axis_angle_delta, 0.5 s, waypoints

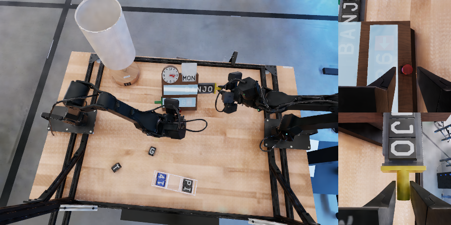R 175 -180 111, 55 59 -60, 70 6 71, 14. L 59 5 74, 65 -44 -62, -70 -6 -71, 24. Camera -241 29 905, 34 2 -94, 7 -100 0

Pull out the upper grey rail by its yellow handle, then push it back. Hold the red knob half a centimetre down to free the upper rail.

right position: 0.3 -3.3 0.0; rotation: -0.57 -0.80 0.17 0.5; gripper: 0.0
left position: -0.5 0.3 1.1; rotation: -0.58 -0.72 0.38 0.1; gripper: 4.5
